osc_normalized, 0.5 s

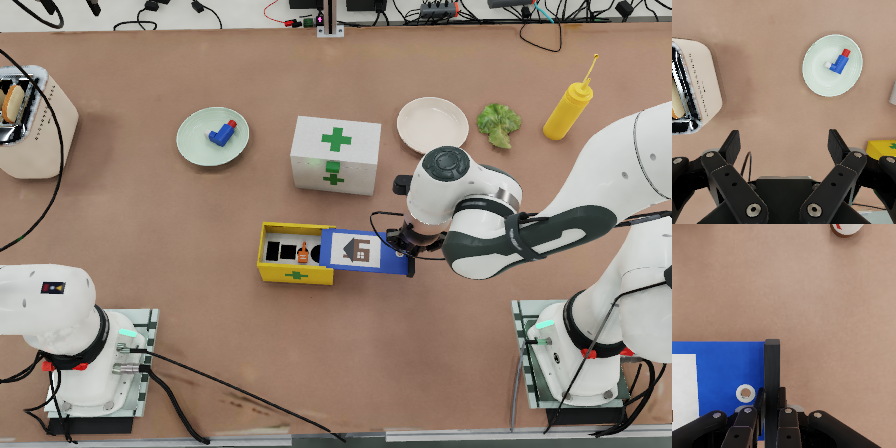R 161 -169 120, 0 0 -100, -9 -100 0, 14. L 549 498 439, -1 -1 -100, -10 -99 1, 88. Camera -231 7 1070, 44 -1 -90, -3 -100 0

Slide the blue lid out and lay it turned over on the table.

[0.004, -0.132, 0.217, 0.000, 0.004, 0.000, 1.00, 0.000, 0.000, 0.000, 0.000, 0.000, 0.000, -1.00]
